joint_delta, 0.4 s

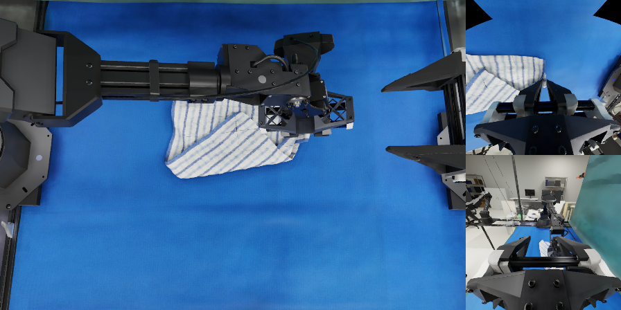R joints 1 -53 70 -2 -15 -1, -4 -181 280, -2 100 -4, 100 2 4, 66. L joints 5 43 -28 -1 56 -84, 51 -120 47, 0 -22 -97, 0 -97 22, 9. Camera -134 7 675, 21 1 -98, 1 -100 -1

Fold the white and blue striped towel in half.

L500239779509297487491
